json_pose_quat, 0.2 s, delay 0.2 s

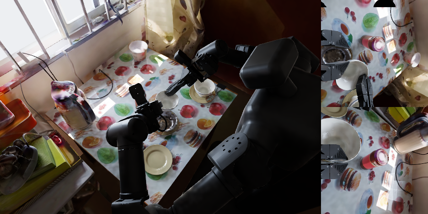R 423 -44 143, 50 40 -77, 38 -90 -22, 7. L 413 101 197, 35 -52 -78, -58 -77 26, 32. Camera 70 529 996, 32 -46 -82, -82 -57 0
{"right": {"position": [0.423, -0.044, 0.143], "rotation": [0.169, -0.928, -0.152, -0.295], "gripper": 0.007}, "left": {"position": [0.413, 0.101, 0.197], "rotation": [0.216, 0.906, -0.259, 0.255], "gripper": 0.032}}

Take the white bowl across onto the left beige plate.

{"right": {"position": [0.422, -0.033, 0.145], "rotation": [0.172, -0.927, -0.159, -0.294], "gripper": 0.000}, "left": {"position": [0.411, 0.092, 0.201], "rotation": [0.207, 0.903, -0.262, 0.270], "gripper": 0.033}}
